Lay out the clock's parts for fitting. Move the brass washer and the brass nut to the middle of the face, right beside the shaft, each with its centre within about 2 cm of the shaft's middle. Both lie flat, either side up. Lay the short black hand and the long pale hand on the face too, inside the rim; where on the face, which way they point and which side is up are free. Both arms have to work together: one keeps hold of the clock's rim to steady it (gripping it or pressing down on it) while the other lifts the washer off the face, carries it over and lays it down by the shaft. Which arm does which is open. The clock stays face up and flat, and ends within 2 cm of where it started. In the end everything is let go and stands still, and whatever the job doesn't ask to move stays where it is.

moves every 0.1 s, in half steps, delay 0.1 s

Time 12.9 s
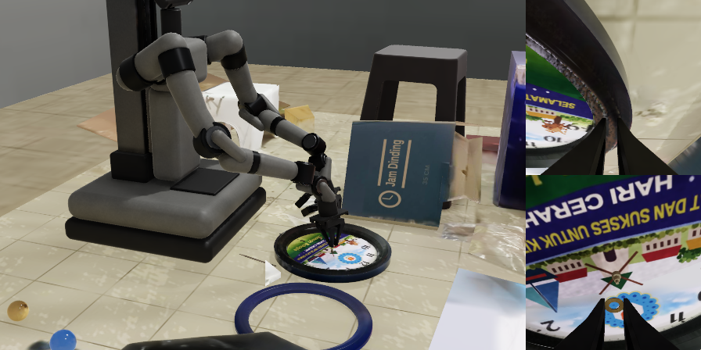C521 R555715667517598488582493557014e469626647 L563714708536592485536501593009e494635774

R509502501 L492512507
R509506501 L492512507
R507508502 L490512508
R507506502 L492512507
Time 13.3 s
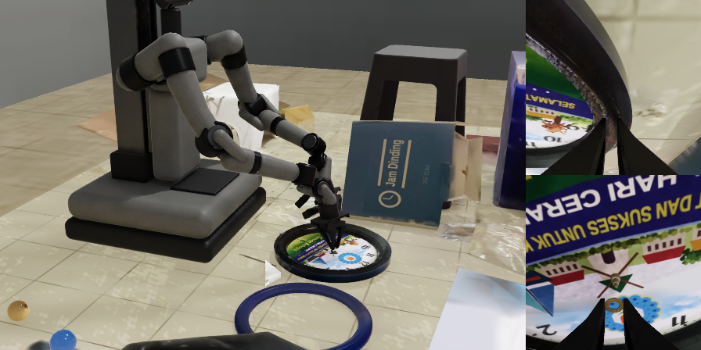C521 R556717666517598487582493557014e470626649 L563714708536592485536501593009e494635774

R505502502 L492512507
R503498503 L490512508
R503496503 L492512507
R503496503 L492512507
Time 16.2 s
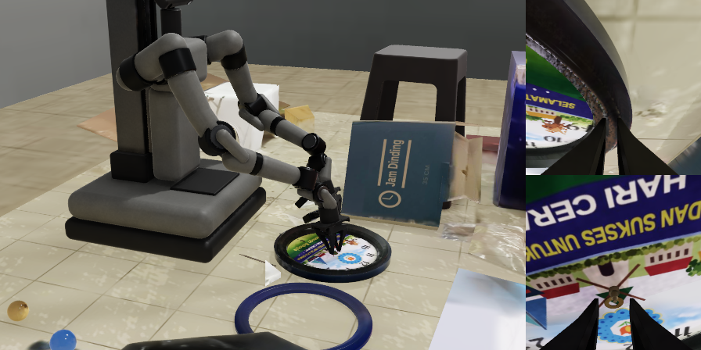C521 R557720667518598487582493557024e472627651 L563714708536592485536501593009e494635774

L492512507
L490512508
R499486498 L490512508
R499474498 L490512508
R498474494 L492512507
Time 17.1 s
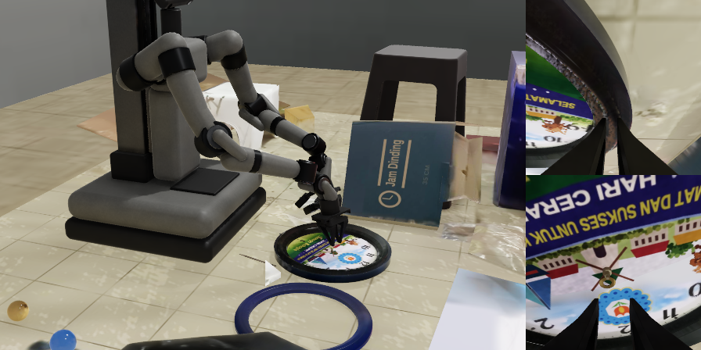C521 R557713668518598490582491557024e470626647 L563714708536592485536501593009e494635774

R491482493 L490512508
R486484490500498504500 L490512508
R476484494502496506500 L492512507
R478486493502496506500 L490512508
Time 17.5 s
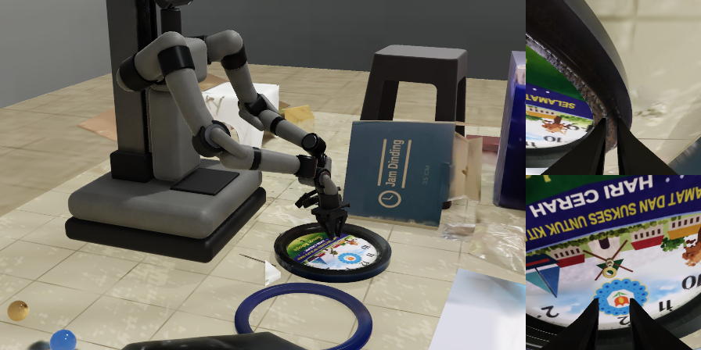C521 R555709668516598492580492559024e468625644 L563714708536592485536501593009e494635774

R473494491500496506500 L493504505
R467498493500496506500 L495496504e507490506
R464500494503494507500 L496488501e507488508
R461502493503494507500 L503480501
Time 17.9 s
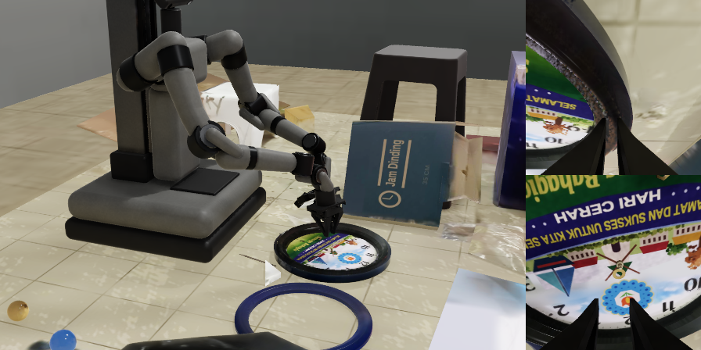C521 R551706668513599495579493561024e466624640 L562714708535593485536501593009e495634775

R461502493501496508500 L511476500
R462502495501496508500 L509480495500496500515
R460504496503494507500 L506484493501492502515
R457508495504494509500 L505484492501492502508
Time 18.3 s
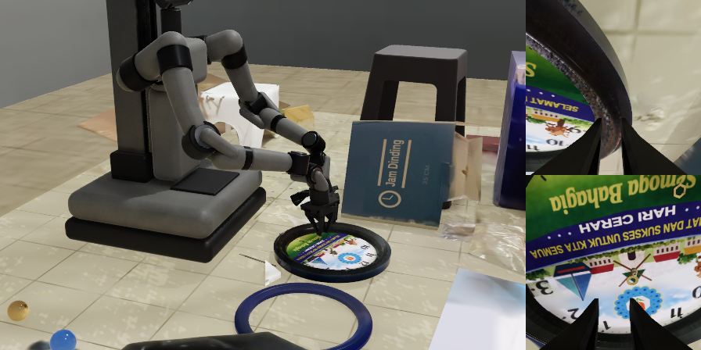C521 R546705667510599497577494563024e462623636 L560714708533594487534501594019e495633775

R457508495504496509500 L502484489499492503500
R458508497503496507500 L500486487499492503500
R459506498503494507500 L500488489499490503500
R458508497504494509500 L500488489499490503500
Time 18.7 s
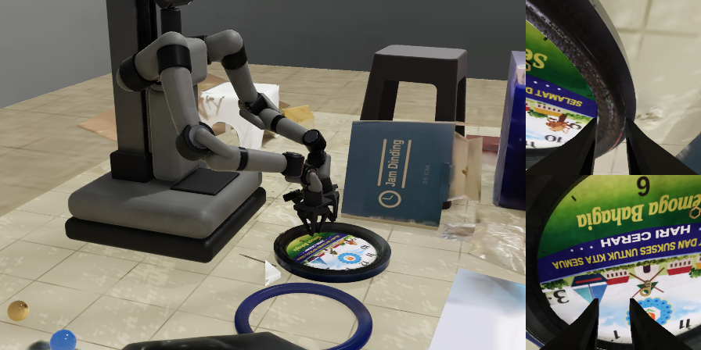C521 R541705667507600500576495565024e459623633 L560712707531594489529501596023e495634775

R464506496503496507500 L503488490499492503500
R463506497503496507500 L503488490499492503500
R460506500503496507500 L503488490500490500500
R456506497501494508500 L503490490500490500500
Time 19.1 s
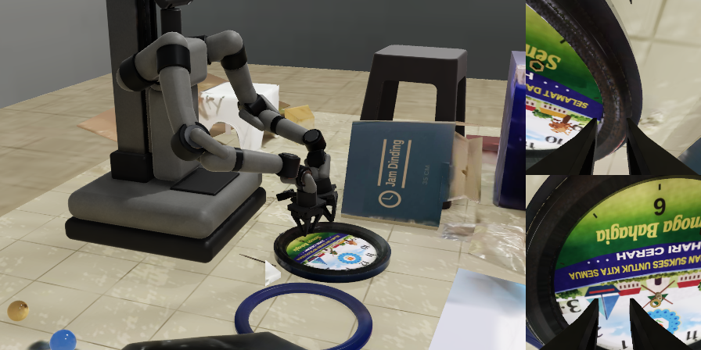C521 R535705667503600503574495567024e456622630 L558712706529595492523502597023e494635774

R456506497504494509500 L501492487499490503500
R458506497504496509500 L505490490499490503500
R460506496503496507500 L505488490499488503500
R459506498503494507500 L501490491499488503500
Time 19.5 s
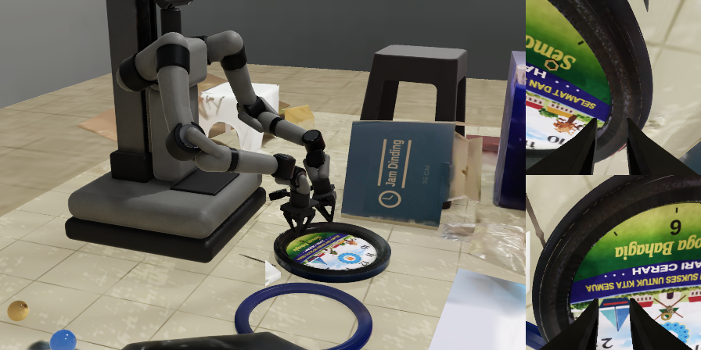C521 R528706667499600506572497569024e454621628 L557711704527596494517502598023e493637772

R463506497503496507500 L501492491499490503500
R463506497503496507500 L503492490499492503500
R460504500503496507500 L505490490498490501500
R458504501504494509500 L505490490498488501500
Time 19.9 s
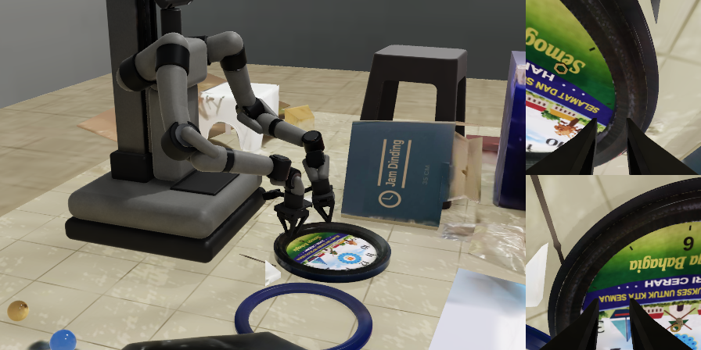C521 R523706667496600508571497571024e451620626 L555711703524597495511502599023e493638771

R457506499504494509500 L501494491499490503500
R458504497503496507500 L502492489499490503500
R458504497503496507500 L503490490499488503500
R459504498505494509500 L503492490499488503500
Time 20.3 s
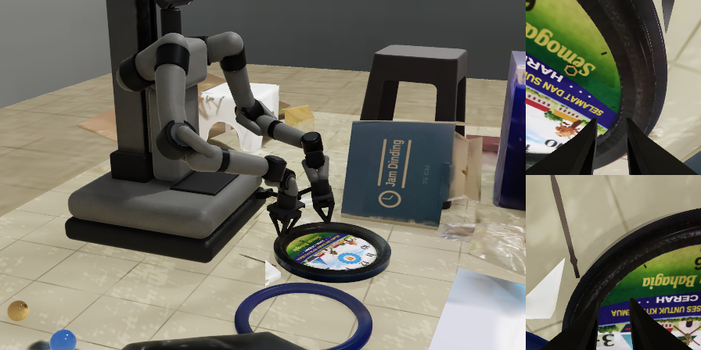C521 R517706667492599510569498573024e448619624 L554711701522598497505502600023e492639770

R463504499505496507500 L503492490499492503500
R463504499503496507500 L503492490499490503500
R460506500503496507500 L504490492499488503500
R458504501505496507500 L501492491500488504500
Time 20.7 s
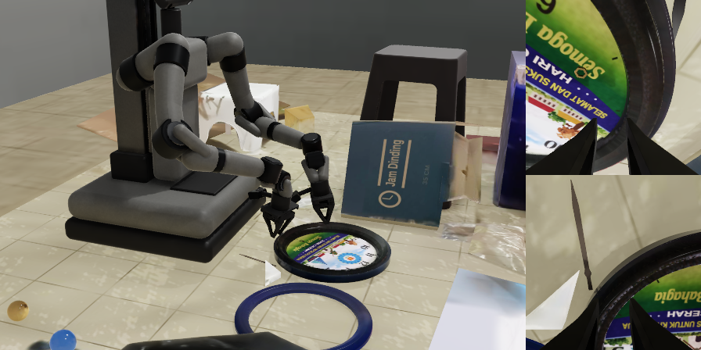C521 R512706667488599512567499574024e447618622 L553711699519598498500503600023e491640768

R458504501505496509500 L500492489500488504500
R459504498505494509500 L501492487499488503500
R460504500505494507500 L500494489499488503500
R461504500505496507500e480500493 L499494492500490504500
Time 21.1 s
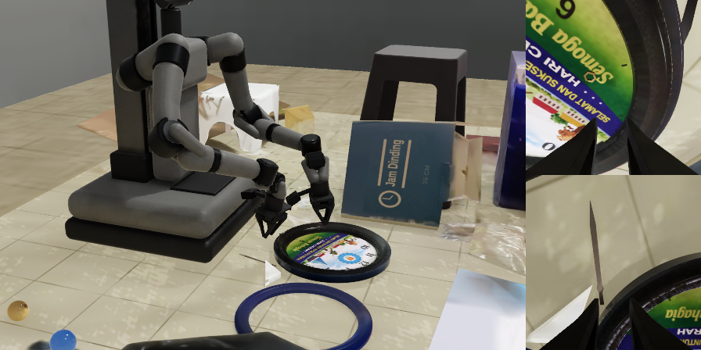C521 R505706666483598514564500577024e444617621 L551711698516599499491502600023e490642766

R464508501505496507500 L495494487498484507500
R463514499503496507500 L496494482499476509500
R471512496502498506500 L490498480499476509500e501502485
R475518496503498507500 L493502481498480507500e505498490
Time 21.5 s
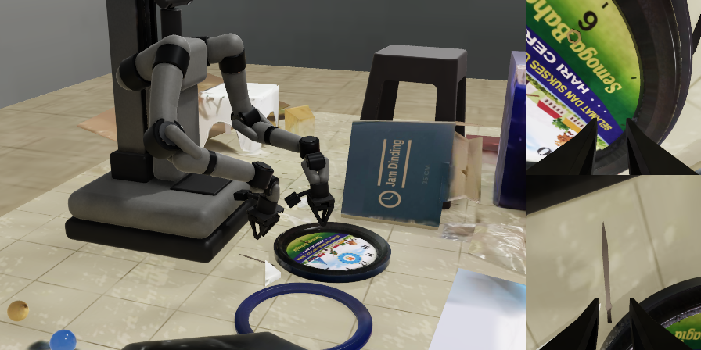C521 R499708667480597517562499579024e442617620 L549711695510599500479502598023e489643763

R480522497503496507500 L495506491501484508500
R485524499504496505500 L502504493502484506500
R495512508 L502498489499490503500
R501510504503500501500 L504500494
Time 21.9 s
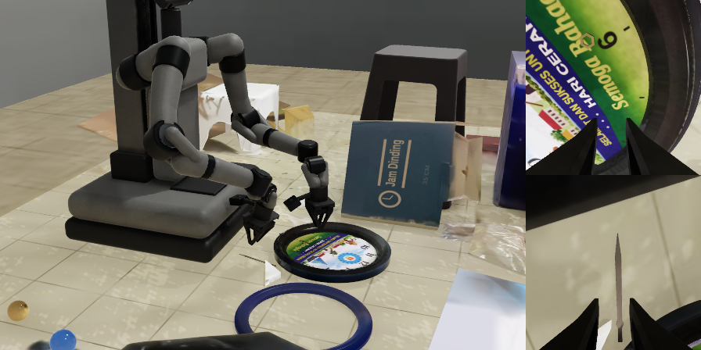C521 R495712667475595518560500580024e442618621 L547713692505600501469500595023e489644761

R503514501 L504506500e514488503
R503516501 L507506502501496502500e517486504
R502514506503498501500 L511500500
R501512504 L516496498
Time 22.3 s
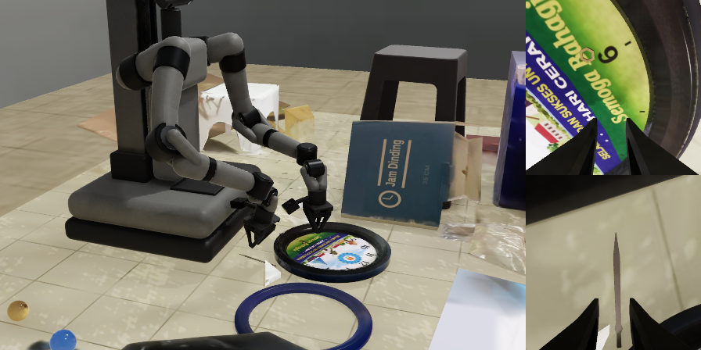C521 R496714667475595519560500580024e442620622 L545715692502600502468499595023e490643761

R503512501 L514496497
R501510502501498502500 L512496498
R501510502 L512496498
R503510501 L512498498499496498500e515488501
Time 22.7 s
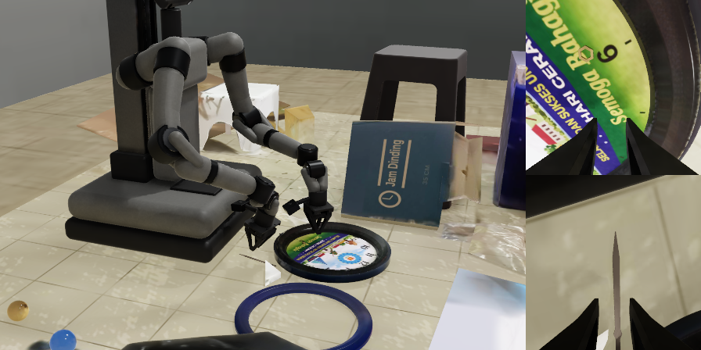C521 R496717667474595519560500580024e444622623 L545716693502600502467499594023e490643761

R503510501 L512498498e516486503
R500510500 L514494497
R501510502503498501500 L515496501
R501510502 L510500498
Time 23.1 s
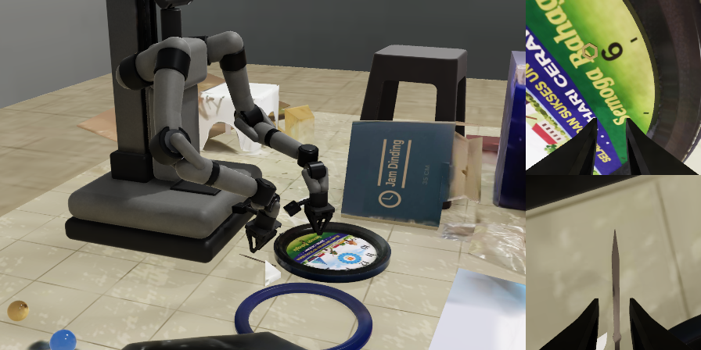C521 R497718667473594519559501580024e445623625 L546717692502600501466499594023e491641761

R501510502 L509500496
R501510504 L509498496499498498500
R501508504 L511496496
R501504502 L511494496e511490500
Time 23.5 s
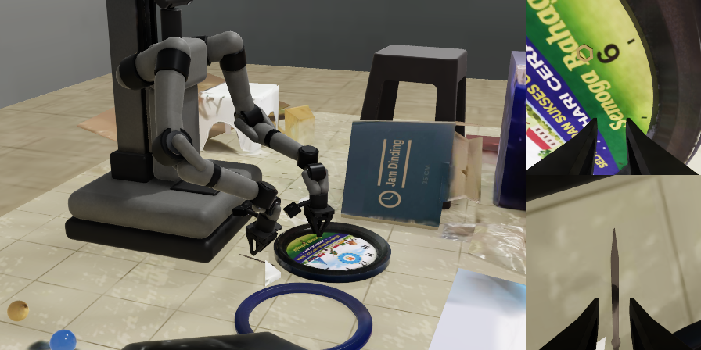C521 R497720667473594519559501581024e445624626 L546719693501600502465499594023e492641761

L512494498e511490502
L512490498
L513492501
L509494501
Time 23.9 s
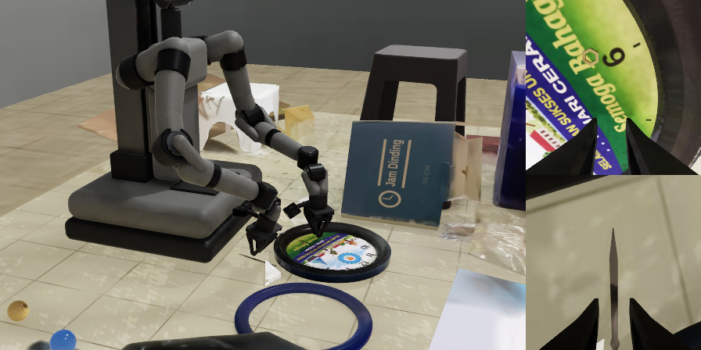C521 R497721667473594519559500581024e446624626 L545719692502600501465499594023e492641761

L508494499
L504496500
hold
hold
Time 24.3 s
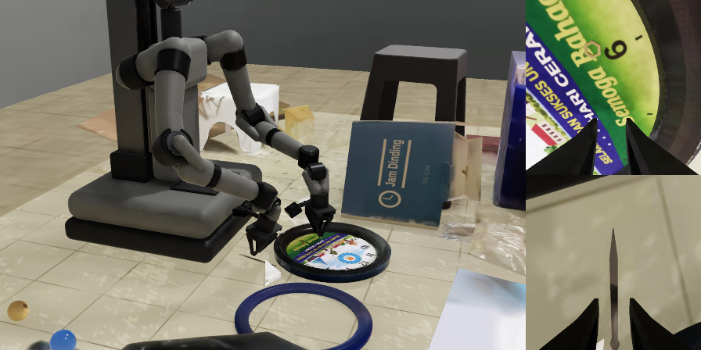C521 R497721667473594520559500581024e446624626 L547718692502600502465499594023e493640761

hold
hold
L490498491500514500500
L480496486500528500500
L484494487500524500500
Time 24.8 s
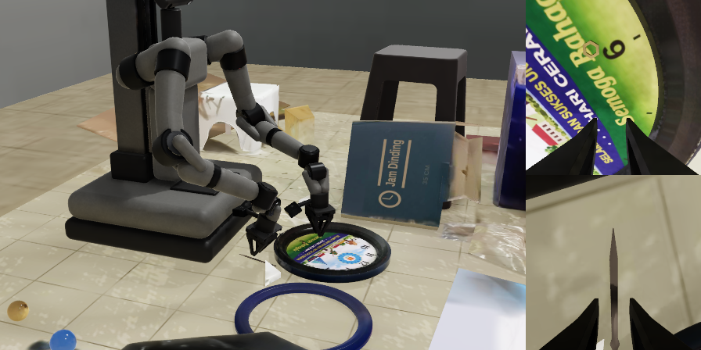C521 R497721667473594520559500581024e446624626 L546717691503600501469500595023e493640761

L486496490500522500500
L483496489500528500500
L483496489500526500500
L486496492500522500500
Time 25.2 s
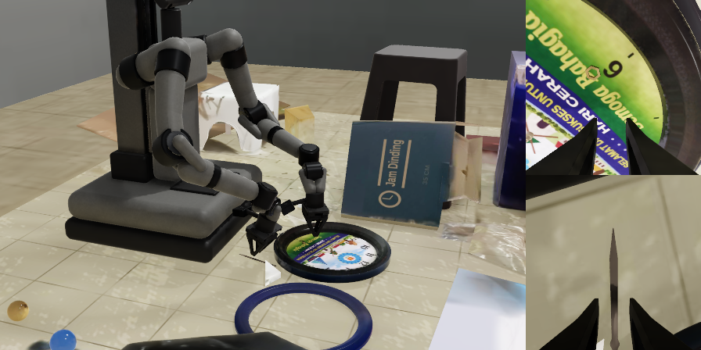C521 R497721667473594520559500581024e446624626 L542716689503600500486500599023e495638761

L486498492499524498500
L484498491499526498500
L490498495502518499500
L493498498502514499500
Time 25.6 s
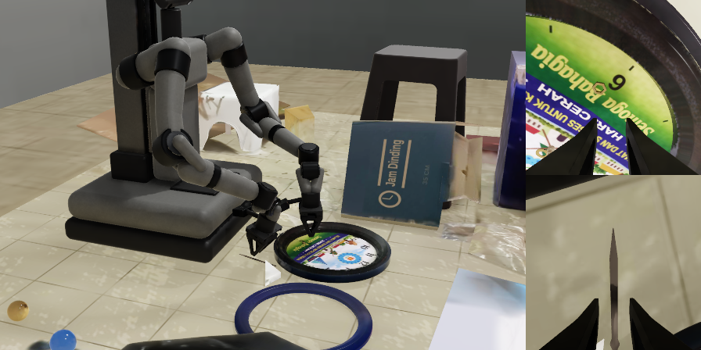C521 R497721667473594520559500581025e446624626 L540716687503600499501501600023e497637760

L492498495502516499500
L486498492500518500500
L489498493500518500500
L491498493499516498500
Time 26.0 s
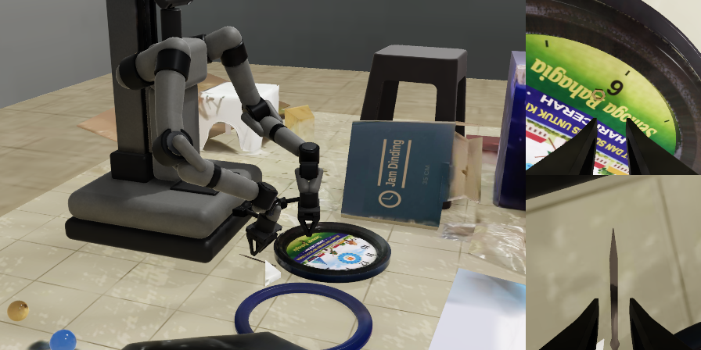C521 R497721667473594520559500581025e446624626 L538715686503600499511500599023e498636760

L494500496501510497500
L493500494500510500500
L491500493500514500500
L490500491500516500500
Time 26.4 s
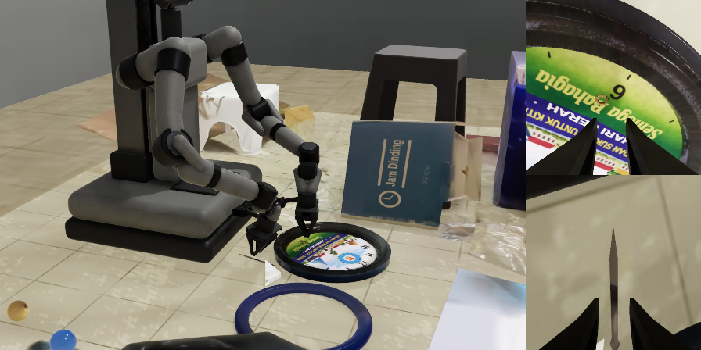C521 R497721667473594520559500581025e446624626 L537715686503600499517501598023e498635760

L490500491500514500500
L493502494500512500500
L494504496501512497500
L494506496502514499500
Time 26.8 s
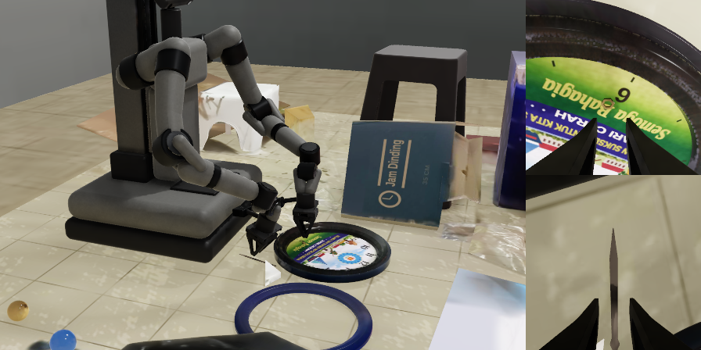C521 R497721667473594520559500581025e446624626 L536716685503600499525501597023e499634758

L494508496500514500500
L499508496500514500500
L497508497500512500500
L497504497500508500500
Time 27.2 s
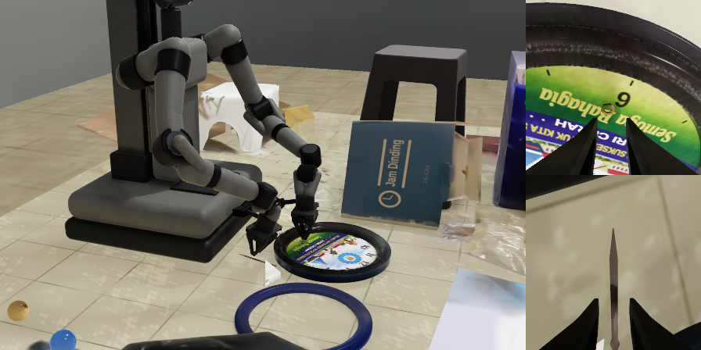C521 R497721667473594520559500581025e446624626 L535717684503600499532500595023e500633757

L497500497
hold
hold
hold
